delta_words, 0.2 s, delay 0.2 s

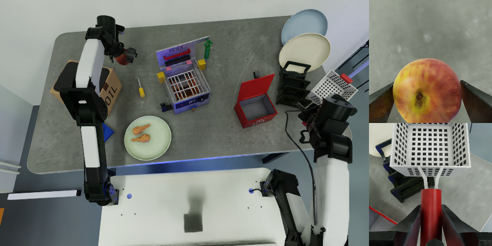R 426 598 278, 45 65 62, 72 15 -68, 22. L -291 696 623, -1 88 48, 96 15 -26, 70. Camera 801, -1 92 38, 100 2 0

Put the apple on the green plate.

R right 76 down 95 away 19 cw 17 tipright 12 close 22 L up 1 tipaway 0 close 40
